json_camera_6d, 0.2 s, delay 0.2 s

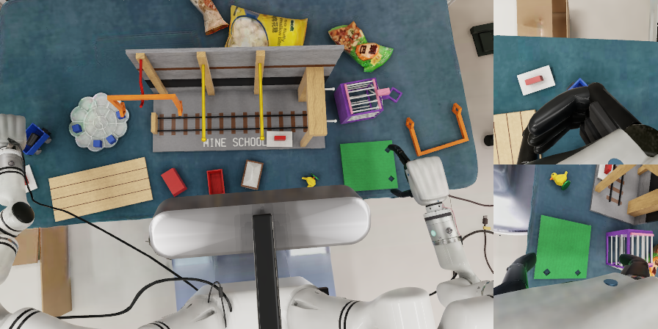R 367 14 987, -42 -17 89, -17 -95 -26, 105, tips -2 71 141, -9 166 143, -18 70 92, -34 75 80, -51 77 69. L -607 -63 1037, -29 18 94, -10 -98 16, 54, tips 0 90 127, 16 137 147, 20 69 88, 37 74 78, 53 78 69. Camera 1127, 0 -15 -99
{"right": {"position": [0.367, 0.014, 0.987], "rotation": [-0.891, 0.262, -0.372, -0.169, -0.950, -0.263], "gripper": 0.105, "thumb": [-0.002, 0.071, 0.141], "index": [-0.009, 0.166, 0.143], "middle": [-0.018, 0.070, 0.092], "ring": [-0.034, 0.075, 0.080], "little": [-0.051, 0.077, 0.069]}, "left": {"position": [-0.607, -0.063, 1.037], "rotation": [-0.951, 0.043, -0.307, -0.097, -0.982, 0.163], "gripper": 0.054, "thumb": [0.000, 0.090, 0.127], "index": [0.016, 0.137, 0.147], "middle": [0.020, 0.069, 0.088], "ring": [0.037, 0.074, 0.078], "little": [0.053, 0.078, 0.069]}}

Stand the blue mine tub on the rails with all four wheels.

{"right": {"position": [0.367, 0.014, 0.987], "rotation": [-0.891, 0.262, -0.372, -0.169, -0.950, -0.263], "gripper": 0.105, "thumb": [-0.002, 0.071, 0.141], "index": [-0.009, 0.166, 0.143], "middle": [-0.018, 0.070, 0.092], "ring": [-0.034, 0.075, 0.080], "little": [-0.051, 0.077, 0.069]}, "left": {"position": [-0.621, -0.063, 1.036], "rotation": [-0.933, 0.343, -0.106, -0.356, -0.921, 0.157], "gripper": 0.065, "thumb": [0.000, 0.090, 0.128], "index": [0.016, 0.138, 0.147], "middle": [0.020, 0.069, 0.088], "ring": [0.037, 0.074, 0.078], "little": [0.053, 0.078, 0.069]}}
